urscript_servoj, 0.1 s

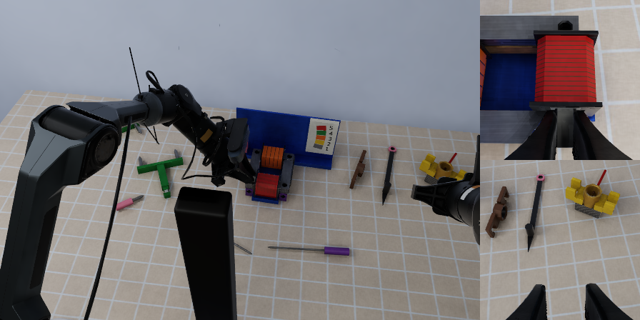R joints -3 59 -36 -4 26 7, 287 -312 210, 71 -7 -70, -9 -100 0, 25. L joints -15 130 -93 -49 57 103, 410 23 53, -2 -65 -76, -100 4 -1, 10. Camera -191 -49 766, 67 10 -74, 15 -99 0
servoj([-0.0445, 1.0241, -0.6256, -0.0694, 0.4593, 0.1142]) # right
rq_move(190) # right
servoj([-0.2672, 2.2671, -1.6297, -0.8587, 1.0022, 1.7949]) # left
rq_move(231) # left

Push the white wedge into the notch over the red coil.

rq_move(191) # right
servoj([-0.2674, 2.2674, -1.6297, -0.8599, 1.0011, 1.7931]) # left
rq_move(193) # left
